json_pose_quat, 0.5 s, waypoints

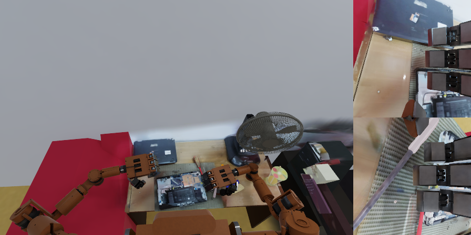R 358 -238 28, 0 0 -100, -59 -80 0, 13, tips -136 -59 125, -124 -85 118, -88 -100 115, -68 -127 103. L 412 194 166, 3 25 -97, 87 -48 -9, 37, tips -135 63 125, -131 104 124, -107 130 124, -84 155 114. Camera -61 17 1226, 67 -3 -74, -6 -100 -1
{"right": {"position": [0.358, -0.238, 0.028], "rotation": [0.002, -0.950, 0.313, 0.002], "gripper": 0.013, "thumb": [-0.136, -0.059, 0.125], "index": [-0.124, -0.085, 0.118], "middle": [-0.088, -0.100, 0.115], "ring": [-0.068, -0.127, 0.103]}, "left": {"position": [0.412, 0.194, 0.166], "rotation": [0.099, -0.858, -0.498, -0.077], "gripper": 0.037, "thumb": [-0.135, 0.063, 0.125], "index": [-0.131, 0.104, 0.124], "middle": [-0.107, 0.130, 0.124], "ring": [-0.084, 0.155, 0.114]}}

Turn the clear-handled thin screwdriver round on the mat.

{"right": {"position": [0.359, -0.239, 0.041], "rotation": [0.002, -0.948, 0.318, 0.003], "gripper": 0.012, "thumb": [-0.135, -0.058, 0.126], "index": [-0.124, -0.085, 0.119], "middle": [-0.087, -0.100, 0.114], "ring": [-0.068, -0.126, 0.103]}, "left": {"position": [0.411, 0.194, 0.166], "ring": [-0.084, 0.156, 0.114]}}
